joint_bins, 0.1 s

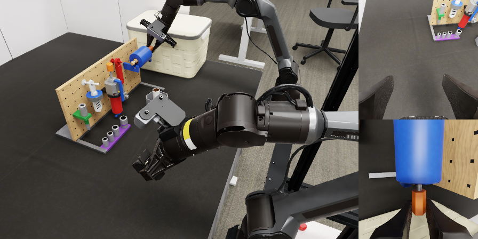R joints 2 123 -111 6 56 -91, 538 -282 171, 45 11 -89, 89 -4 45, 19. L joints 16 45 -37 -24 46 33, 237 299 247, 70 -12 -70, -16 -99 0, 76. Camera 50 620 639, 29 -71 -64, -93 -38 1

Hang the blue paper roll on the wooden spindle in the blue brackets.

127 128 130 129 126 127 0 128 128 128 128 128 128 194
